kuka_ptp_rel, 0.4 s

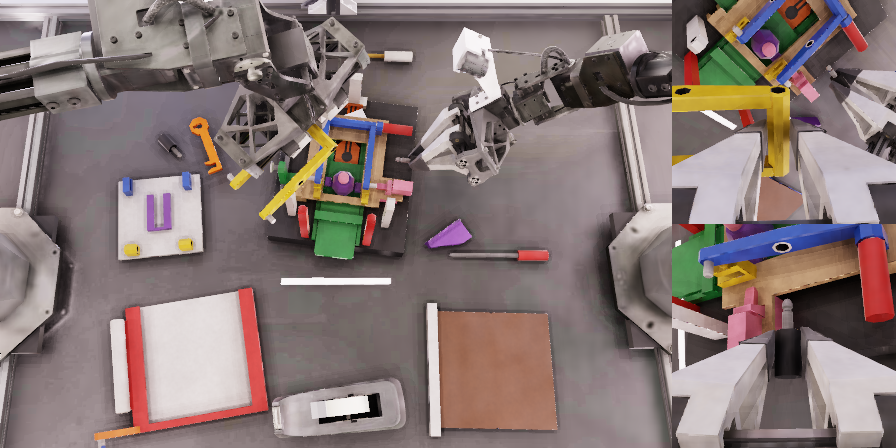R joints -47 9 47 90 46 -99, 153 -117 65, -22 79 -57, 85 -14 -51, 13. L joints 12 9 -9 8 79 -122, 115 29 241, 16 -19 -97, 66 -71 25, 12. Camera -161 14 798, 30 -2 -96, -1 -100 1

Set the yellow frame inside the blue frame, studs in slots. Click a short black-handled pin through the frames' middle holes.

R: PTP_REL {A1 0.05, A2 0.10, A3 -0.01, A4 -0.11, A5 0.04, A6 -0.02}
R: GRIP(0.4)
L: PTP_REL {A1 3.45, A2 6.14, A3 -3.24, A4 0.95, A5 -3.16, A6 -10.77}
L: GRIP(0.0)
